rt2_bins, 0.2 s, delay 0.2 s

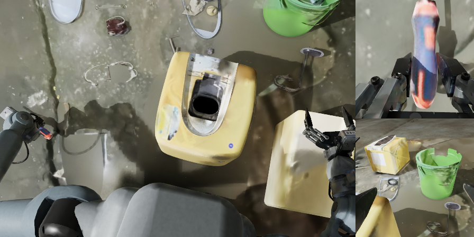R 420 -330 525, 93 27 -26, 28 -96 -3, 101. L 216 627 75, 10 21 -97, 92 -40 1, 30. Camera 104 17 1443, 20 5 -98, 23 -97 0

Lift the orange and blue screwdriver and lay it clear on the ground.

0 128 128 128 128 128 128 0 119 110 127 129 128 136 255
